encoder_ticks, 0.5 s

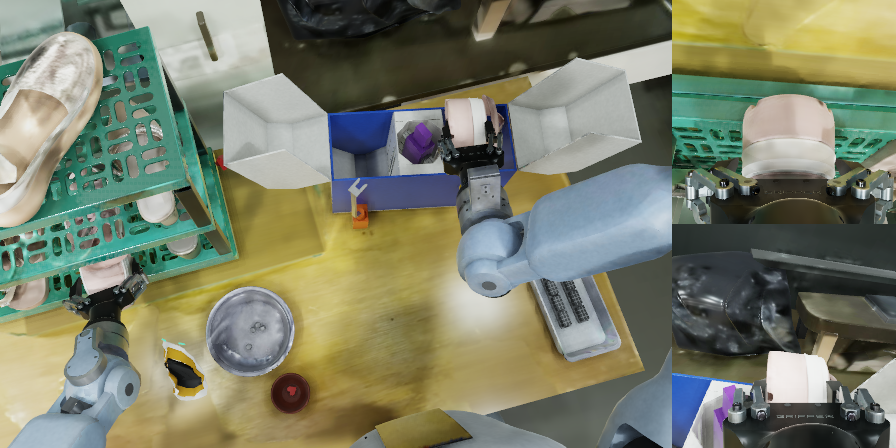R joints -126 -53 61 125 111 34 76, 536 -250 277, 86 -25 -45, -19 -96 19, 56. L joints 39 -11 34 -104 93 7 29, 494 428 98, 79 8 -61, -11 99 0, 103. Camera 170 71 1178, 26 -7 -96, -26 -97 0
610,1447,2739,3473,3315,2436,2910,56,2487,1919,2437,864,3111,2127,2373,103

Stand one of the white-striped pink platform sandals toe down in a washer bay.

577,1454,2758,3464,3288,2427,2926,15,2487,1919,2437,864,3111,2127,2374,103
